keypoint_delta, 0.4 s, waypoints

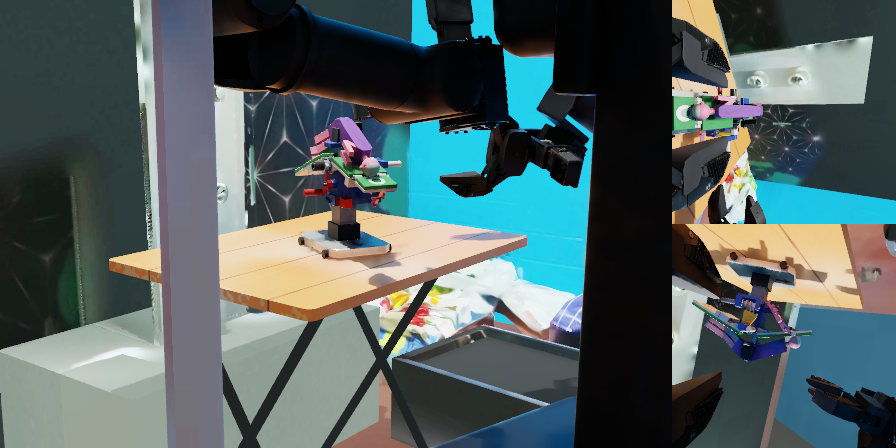R 172 161 1408, -91 1 -42, 9 -97 -22, 82. L 72 80 1214, -39 19 90, 92 0 40, 59. Camera 311, 0 20 98, 100 0 0

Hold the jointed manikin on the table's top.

done
